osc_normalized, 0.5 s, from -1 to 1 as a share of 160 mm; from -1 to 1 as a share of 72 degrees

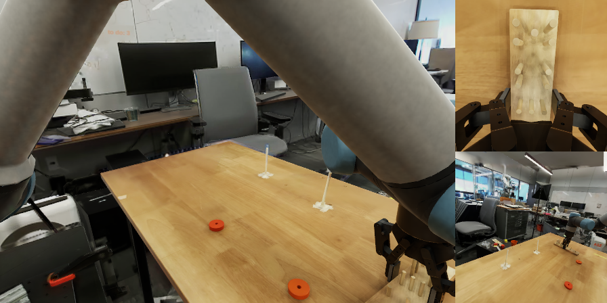R 630 -210 20, 0 0 -100, 1 -100 0, 50. Camera 206 -351 381, 49 81 -32, 84 -53 -5

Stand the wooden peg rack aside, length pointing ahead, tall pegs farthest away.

[0.001, -0.001, -0.002, 0.000, 0.000, 0.000, -0.53]
